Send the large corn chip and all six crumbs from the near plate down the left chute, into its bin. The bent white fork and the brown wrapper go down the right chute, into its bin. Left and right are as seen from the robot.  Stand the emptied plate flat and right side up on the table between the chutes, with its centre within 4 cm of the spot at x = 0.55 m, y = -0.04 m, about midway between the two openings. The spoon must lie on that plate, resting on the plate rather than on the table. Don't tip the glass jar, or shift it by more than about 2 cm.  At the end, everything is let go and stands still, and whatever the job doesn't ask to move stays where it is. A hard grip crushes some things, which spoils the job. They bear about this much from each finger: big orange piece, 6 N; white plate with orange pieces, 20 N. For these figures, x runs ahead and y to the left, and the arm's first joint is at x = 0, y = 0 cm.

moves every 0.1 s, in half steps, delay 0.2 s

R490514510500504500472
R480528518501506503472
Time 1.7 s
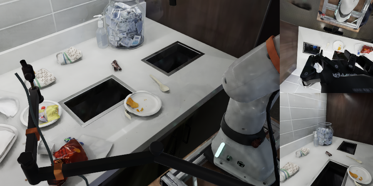C540 R534579457516599501445510417088e601518366

R453566545501516503474
R431598564501524505484
R412626581499530506495
R400642590496534507500
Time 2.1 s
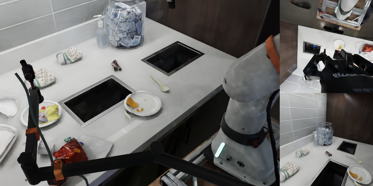C540 R530584461514599503441511420060e598517369

R397646595496536507500
R396646597498536508500
R395642598498536508500
R394636600498536508500
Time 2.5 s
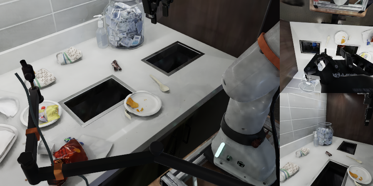C540 R517606473511599502429509430060e586514383

R390634603498538508500
R389636604498538508500
R386638605498538508500
R385640607498536508500
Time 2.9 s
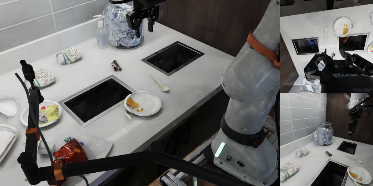C540 R503626486507600501418506443060e571515400

R384642609498536508500
R384642609499536509500
R390634603499534509500
R397624595498532508500
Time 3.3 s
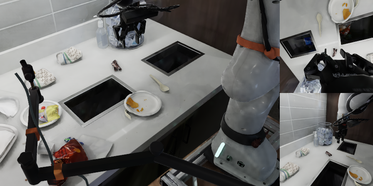C540 R489646499504600501410504457060e556523418

R416592574498526508500
R432566558499520506500
R452534539500512504500
R467512525500508504500
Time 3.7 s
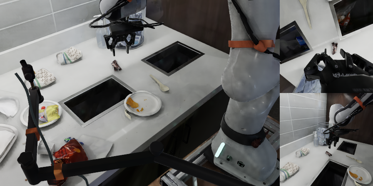C540 R479663510501600500405501468060e546534431

R476500514500506504500
R483496509498506503500
R485496505
R488498505
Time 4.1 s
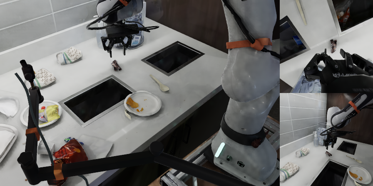C540 R476664512500600501405501470060e543538433

R491500504
R495502501
hold
hold
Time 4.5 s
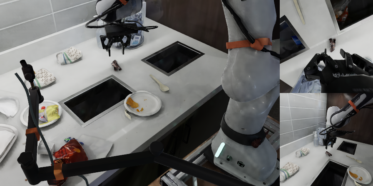C540 R475664513499600500404499472060e543538434

hold
hold
hold
hold
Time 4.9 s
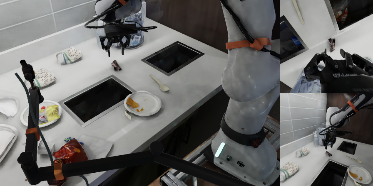C540 R474664513499600500404499472060e542539434

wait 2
R498518499501496498500
R494536499501492498500
R492560498503490499500
R490576501503488499500
R491576508503488502500
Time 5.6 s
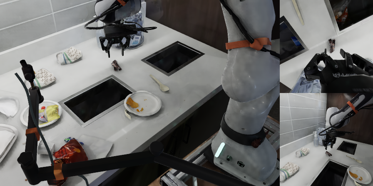C540 R474667511500600498404500471060e541540435

R492566514505490503500
R493548517505492503500
R493530517505492503500
R494516515505492503500
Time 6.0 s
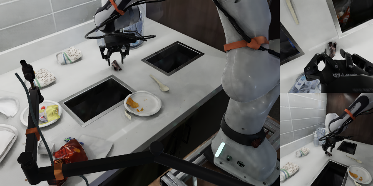C540 R474677510501600498405500470060e539544437

R494506515505492503500
R495502513505494503500
R495502513505494503500
R497504512505494503500
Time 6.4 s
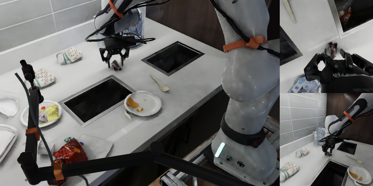C540 R473679511501600498405500469060e538546438

R498504511503494502500
R500504507
R502504504
R502502504
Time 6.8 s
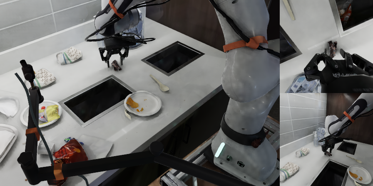C540 R473679512500600499406499467060e538546438

hold
hold
hold
hold
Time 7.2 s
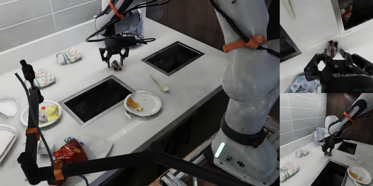C540 R473679512500600500406500467060e538547439

hold
hold
hold
hold
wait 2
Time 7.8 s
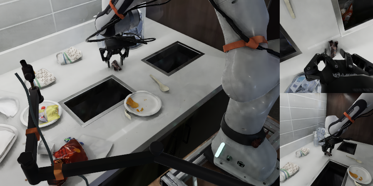C540 R473679512500600500406499466060e538547439

hold
R501498498500500500460
R501498498500500500460
R501498498500500500460
R501498498500500500460
R501498498500500500462
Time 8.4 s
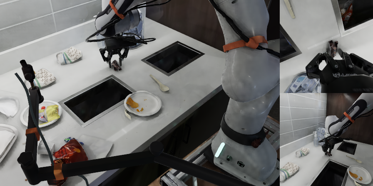C540 R473679512500600500406499466038e538547439

R501498498500500500468
R501498498500500500468
R501498498500500500468
R501498498
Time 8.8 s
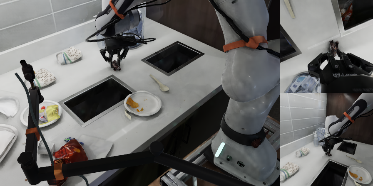C540 R473679512500600500406499466032e538546439

R501498498
R503498499
R503498499
R504486500
R506472501
R537450508
R569432512
R623444518
R665460519
R691478518
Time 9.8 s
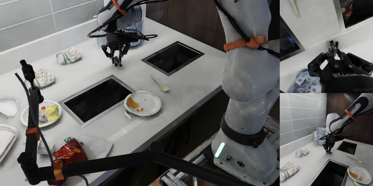C540 R478673516498600501405499467032e543543438

R698490517
R692498519
R683504518
R659520516
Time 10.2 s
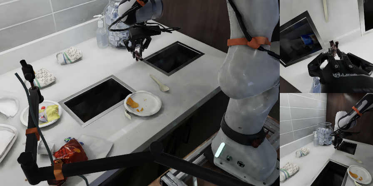C540 R507671523501600500406501467032e553537439

R636534512
R594536506
R560534500
R526524499
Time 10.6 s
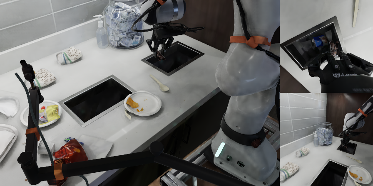C540 R531674526502600500406501467032e560535440

R505516499
R496512500
R496510500
R496510500
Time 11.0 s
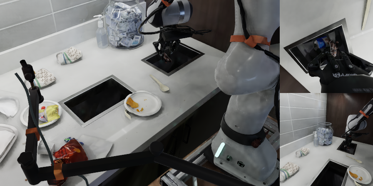C540 R535676526501600500406501466032e562535441

R496510500
R497508501
R499506502
hold
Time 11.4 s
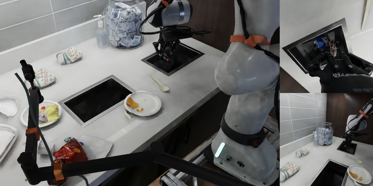C540 R534677526500600499406499466032e562535441

hold
hold
hold
hold
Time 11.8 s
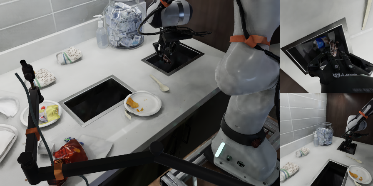C540 R534678526499600500406499466032e561535441

hold
R500498500500502500528
R500498500500500500528
R499498502500500500529
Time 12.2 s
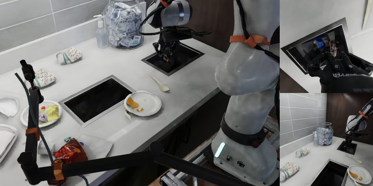C540 R534678526500600500406499466032e561535441

R499498502500500500521
R499498502500500500511
R499498502
R500498500
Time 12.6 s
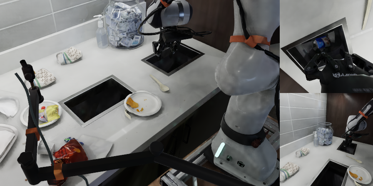C540 R534678526500600500406499466061e561535441

hold
hold
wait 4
R499484490500500500470
R498468480500500500470
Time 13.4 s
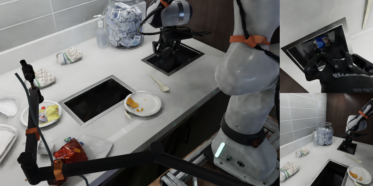C540 R534677526499600500406499466060e561535441

R484444440500496500473
R471426398500492500483
R454430351498486499493
R442438321498480499500
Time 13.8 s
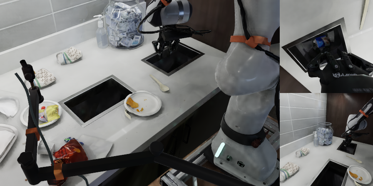C540 R532673524499600501407499464030e561532437

R443452319499480497500
R452464331500482496500
R472474373502486497500
R489482411504490498500
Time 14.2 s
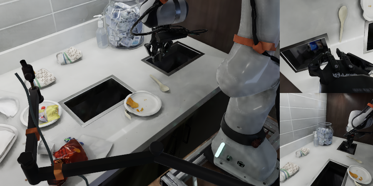C540 R520666501498600498411498454030e562524425

R504488449504496498500
R512492475
R512496486
R511498493
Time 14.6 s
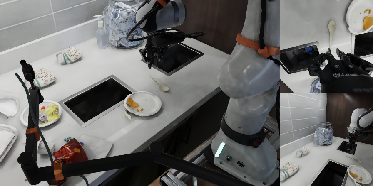C540 R517664491498600498413498450030e563520418

R511498493
R511498493
R508498493
R507496495
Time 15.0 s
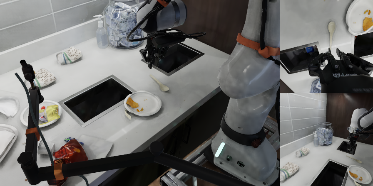C540 R518664490499600499413498451030e564520417

R504496498
hold
hold
hold
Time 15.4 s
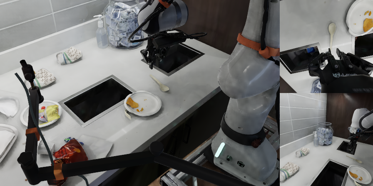C540 R519664489500600500413500451030e564519416

hold
hold
hold
hold
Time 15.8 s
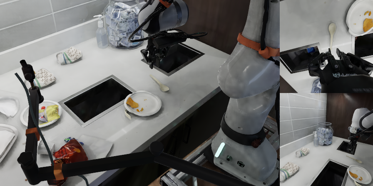C540 R519664489500600500413500451030e564519416

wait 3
R508516486
R517530471
R524554454
R531574442
R523576456
R513572473
R503554490
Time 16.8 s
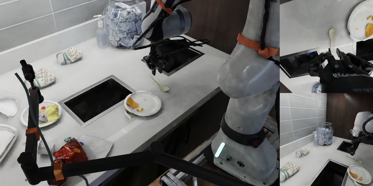C540 R523671482500600500413500451030e564520417

R499540502
R497526505
R497514505
R496508507
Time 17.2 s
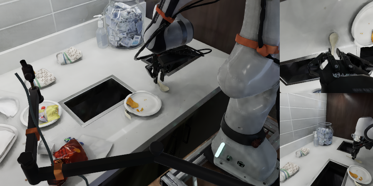C540 R524678480500600500413500451030e562522420

R496506507
R496506507
R496506507
R496506507
R497506505
R497504505
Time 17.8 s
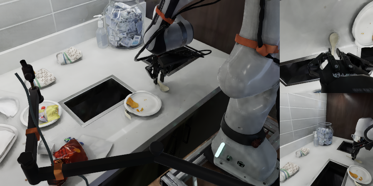C540 R524678480500600500413500451030e561522421

R498504503
hold
hold
hold
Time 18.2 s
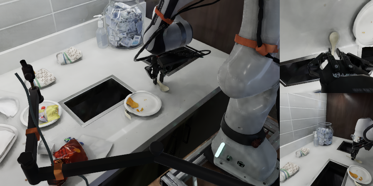C540 R523679481500600500413499451030e561523422

hold
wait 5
R499498497500500500470
R499498497500500500470
R501498498500500500473
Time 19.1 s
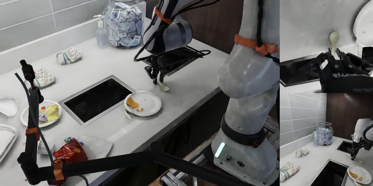C540 R523679481500600500413500451028e560523422

R501498498500500500483
R501498498500500500489
R501498498500500500489
R501498498500500500489
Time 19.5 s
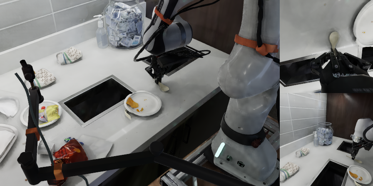C540 R523679481500600500413500451011e561523422

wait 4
R505486496
R506476494
R524476479
R543478462
R544492461
R535504467
R523508481
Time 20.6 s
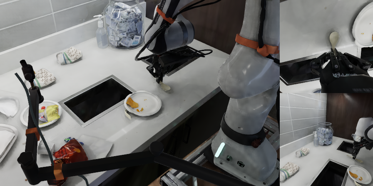C540 R526677479500600500412500452011e562521420

R514512492
R511508497
R507506500
R506506501
